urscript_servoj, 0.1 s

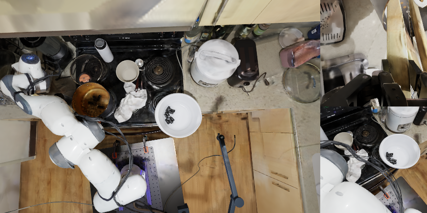R joints 12 47 23 -74 26 123 -65, 620 483 189, -19 60 -78, -95 10 31, 28. Camera 261 -240 1250, 12 -2 -99, -19 -98 0
servoj([0.2173, 0.8183, 0.4014, -1.2953, 0.4550, 2.1519, -1.1394])
rq_move(174)

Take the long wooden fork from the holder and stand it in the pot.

servoj([0.1211, 0.6670, 0.4674, -1.4979, 0.5586, 2.2491, -1.2514])
rq_move(255)
